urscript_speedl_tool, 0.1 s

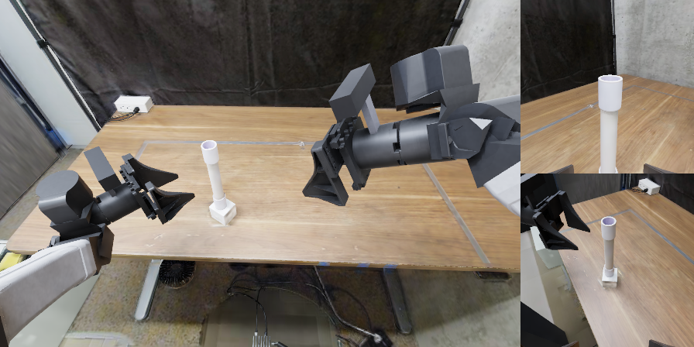R 98 313 288, -72 56 42, 50 -1 87, 74. L -179 413 354, 76 0 64, 64 -2 -76, 74. Camera 604, 0 72 69, 100 1 0

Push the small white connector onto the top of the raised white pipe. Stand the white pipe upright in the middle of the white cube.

speedl(in_tool([0.000, 0.000, 0.000, 0.00, 0.00, 0.00]), a=5) # right
rq_move(1) # right
speedl(in_tool([0.000, 0.000, 0.000, 0.00, 0.00, 0.00]), a=5) # left
rq_move(0) # left
